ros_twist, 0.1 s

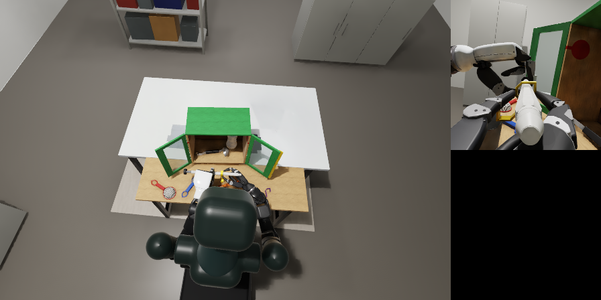R 390 10 176, -3 97 22, 99 0 16, 27, tips 21 70 204, 17 117 202, 3 69 135, -20 76 137, -43 84 138. L 395 60 171, 74 -39 -55, 61 5 79, 15, tips 7 93 183, 9 131 179, 20 97 133, 42 104 129, 65 111 125. Camera -82 -16 1277, 49 2 -87, 9 -100 2

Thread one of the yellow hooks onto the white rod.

right_twist: {linear: {x: 0.000, y: 0.000, z: 0.000}, angular: {x: 0.00, y: 0.00, z: 0.00}}
right_gripper: {position: 0.000}
right_thumb: {thumb_x: 0.000, thumb_y: 0.000, thumb_z: 0.000}
right_index: {index_x: 0.000, index_y: 0.000, index_z: 0.000}
right_middle: {middle_x: 0.000, middle_y: 0.000, middle_z: 0.000}
right_ring: {ring_x: 0.000, ring_y: 0.000, ring_z: 0.000}
right_little: {little_x: 0.000, little_y: 0.000, little_z: 0.000}
left_twist: {linear: {x: 0.000, y: 0.000, z: 0.000}, angular: {x: 0.00, y: 0.00, z: 0.00}}
left_gripper: {position: 0.000}
left_thumb: {thumb_x: 0.000, thumb_y: 0.000, thumb_z: 0.000}
left_index: {index_x: 0.000, index_y: 0.000, index_z: 0.000}
left_middle: {middle_x: 0.000, middle_y: 0.000, middle_z: 0.000}
left_ring: {ring_x: 0.000, ring_y: 0.000, ring_z: 0.000}
left_little: {little_x: 0.000, little_y: 0.000, little_z: 0.000}
